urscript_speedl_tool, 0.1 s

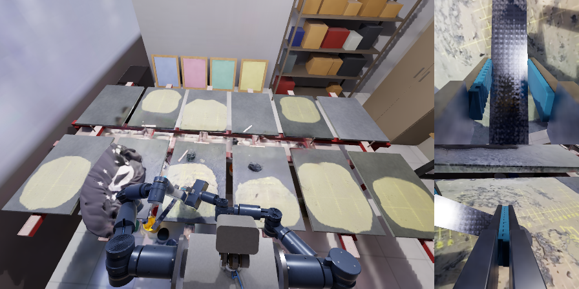R -192 1010 463, -79 44 43, 39 -19 90, 0. L -223 1007 404, 5 99 13, 93 0 -36, 28. Camera 1063, 2 77 64, 100 -2 0

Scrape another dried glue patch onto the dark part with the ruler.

speedl(in_tool([0.028, -0.050, 0.001, 0.00, 0.00, 0.00]), a=5) # right
rq_move(255) # right
speedl(in_tool([-0.044, -0.015, -0.022, -0.01, -0.05, 0.05]), a=5) # left
rq_move(255) # left
